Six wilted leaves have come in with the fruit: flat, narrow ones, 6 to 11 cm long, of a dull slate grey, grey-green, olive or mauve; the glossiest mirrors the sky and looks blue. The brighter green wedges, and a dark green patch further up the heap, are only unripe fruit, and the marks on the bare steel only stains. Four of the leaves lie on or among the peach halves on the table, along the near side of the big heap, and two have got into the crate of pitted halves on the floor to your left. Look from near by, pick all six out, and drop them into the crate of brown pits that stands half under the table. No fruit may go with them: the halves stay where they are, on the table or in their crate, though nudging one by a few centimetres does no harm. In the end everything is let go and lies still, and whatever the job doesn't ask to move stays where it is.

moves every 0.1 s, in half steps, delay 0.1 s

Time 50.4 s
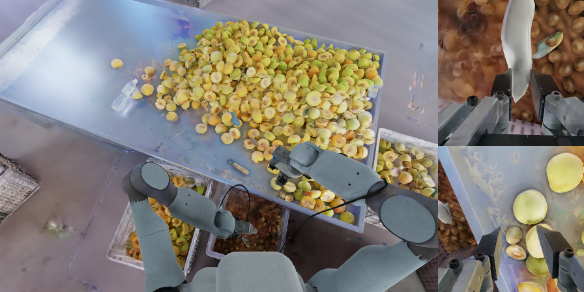C561 R557756346492599508562499578037e597624277 L519813303530595509489513402027e435678318

R541488571 L508534495500500500518
R538488569500498498500 L500524500500500502507
R532490569e461512536 L500516498
R533490571500498500500e455512538 L500508500
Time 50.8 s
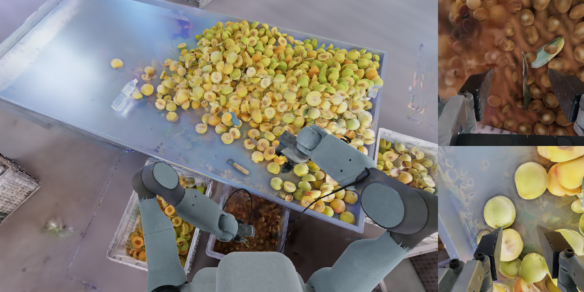C561 R564754359492599506560500580037e589625283 L521819302530595510488514402055e440682321

R538492569 L500506500
R524496544 L500502498
R517500537500498500500
R517504537
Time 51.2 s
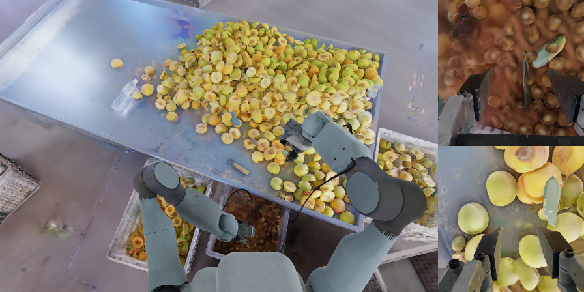C561 R570753369492600506560500580037e584628290 L521819302530595510488514402055e441683321

R520506540e486520527
R513502527e486512517
R510502521500498498500
R510504519
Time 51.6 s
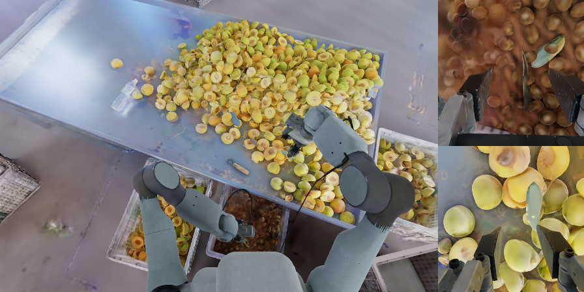C561 R573754376492600505559500581037e583632294 L521820302530595510488514402055e441683321

R508506517
R507504515
R505504512
R505504510
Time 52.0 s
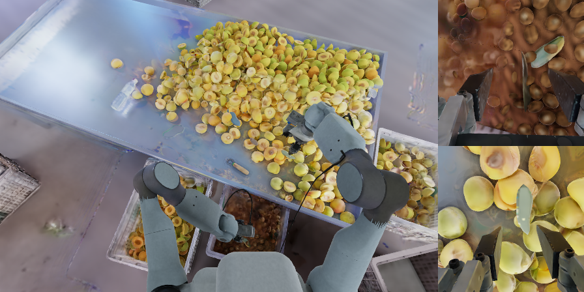C561 R574754379492600505558500581037e583634296 L521820301530595510488514402055e441683321

R503502506
R505502508
R505504510
R505504508
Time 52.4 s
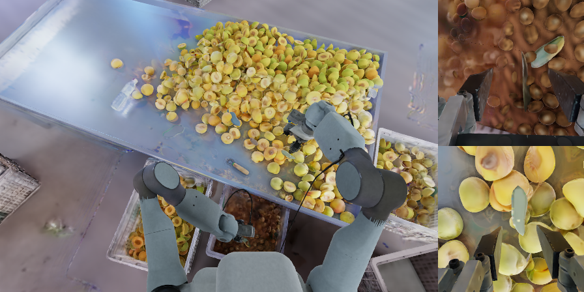C561 R575755381492600505558500581037e583635298 L521820301530595510488514402055e441683321

R502502504
hold
hold
hold
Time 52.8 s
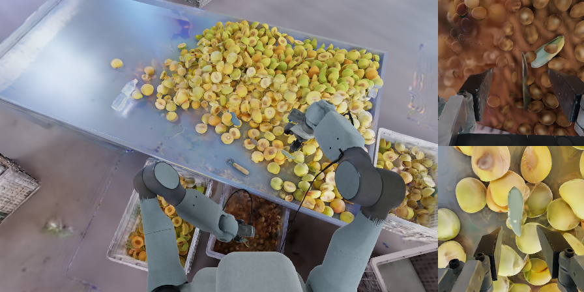C561 R576755381492600505558500581037e583636298 L521820301530595510488514402055e440682321

hold
R498514500 L496494500
R496528500 L490488501
R492546499498504500500 L478474502502498500500
R488558497498506500500 L468462501
R490556497 L460450498502498502500
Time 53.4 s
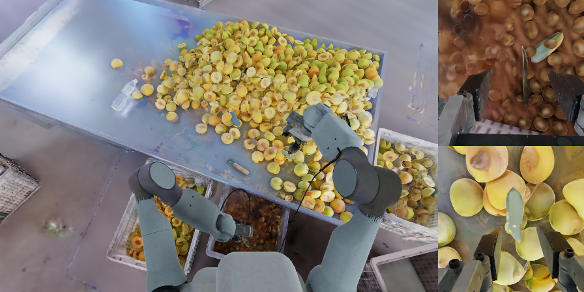C561 R575761382493600505560500580037e583638301 L518816301530595510489514402055e437679319

R490546497 L456444498
R492536499 L455444496502498502500e473422468
R494532501 L454444498e481418464
R494524501 L448452499504500502500
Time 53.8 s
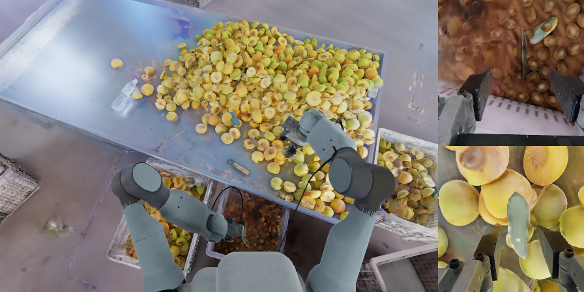C561 R574771382493600505561500580037e583643304 L508804301528595512490515402055e428666312

R494516501 L442462499504498502500
R496506502500502502463 L435478494502498502500
R496502502500502502463 L431488496502498502500e468458459
R496500500500500500475 L427494497502496502500e470462461
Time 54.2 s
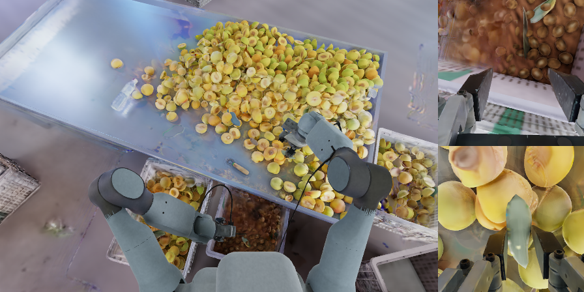C561 R574773382493600505561500579024e583644305 L497799301528595515491518402055e421657305

R498500498500500500479 L426496499502496504500
R498500498500500500479 L425498495
R496500498500500500479 L425498497502498502500
R498500498 L424498499504496502500
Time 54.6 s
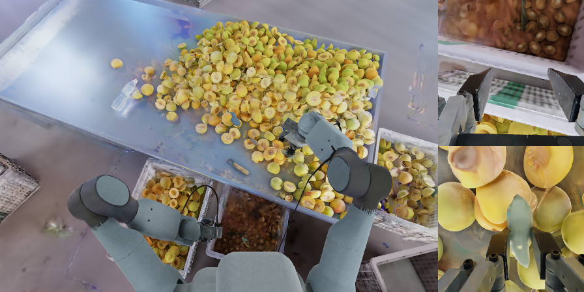C561 R574773382493600505561500579021e583644305 L480798300526595517492520402055e412650294

L425498497e455484444
R498488498 L425500497502496504500e459482444
R500476498 L424498501502496504500
R502454498 L425498497502496502500
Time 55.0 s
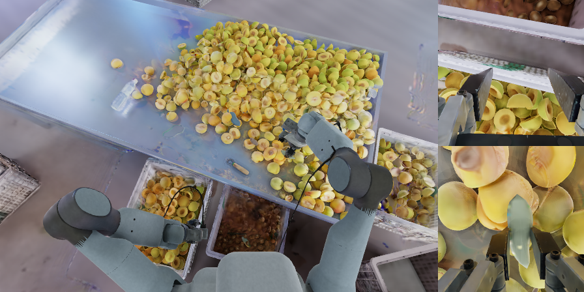C561 R573771381493600504561501579021e583642304 L466798299525595519493521403055e405646284

R504440498 L422498501504496502500
R501432494 L422498501502496504500
R499430488 L420498503502496504500
R497444488 L422498503502496504500e486482455
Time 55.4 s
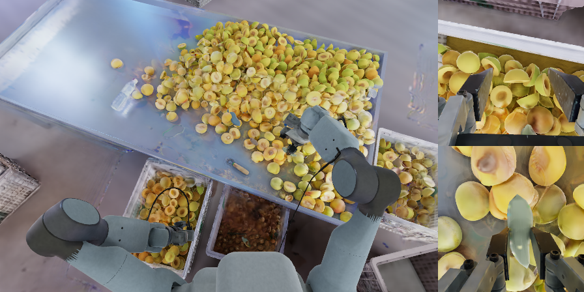C561 R572758379492600504561501579021e582637299 L452798298524595521494523403055e403641275

R499458492 L420500501502496504500e486486457
R504480496 L424498505504496502500
R506492501 L420498503504496504500
R506498501 L420500503504496504500
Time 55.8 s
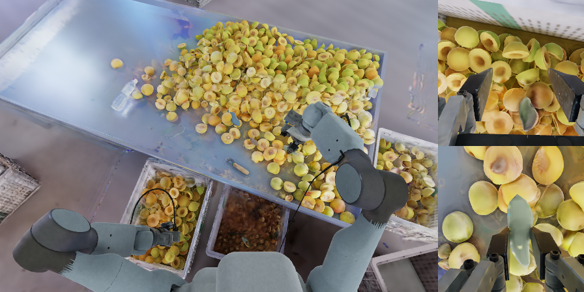C561 R572753378492600505561501579021e581633296 L439798298523595523495524403055e402639269

R506498501 L422504503502496504500
R506498501 L428518503502496504500
L434530504504496502500
L444544499e459544496
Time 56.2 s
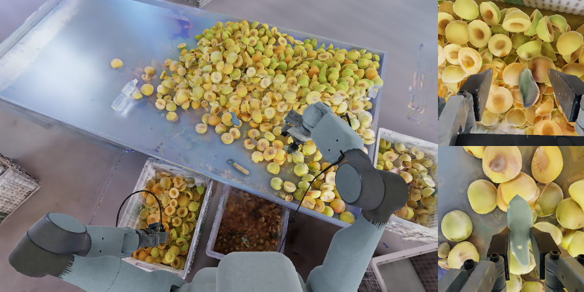C561 R572753378493600505561501579021e581633296 L425800298521594525496527404055e400639267

L446552501502496504500
L452552500
L460544502
L466534505502498502500
